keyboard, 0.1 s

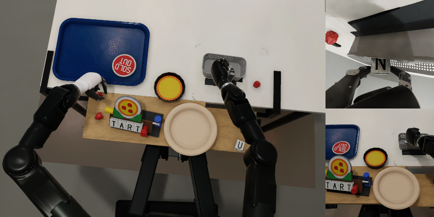R 271 1163 438, 58 57 58, -79 23 57, 32, tips 0 98 183, 1 145 181, -8 100 123, -30 101 120, -51 110 120. L -233 1097 296, 46 83 -32, 17 27 95, 20, tips 12 112 183, 12 148 184, 14 106 127, 37 110 123, 59 116 121. Camera 1233, 0 98 22, 100 0 0

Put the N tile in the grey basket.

R> d1 f4 w1 x15 L> z5
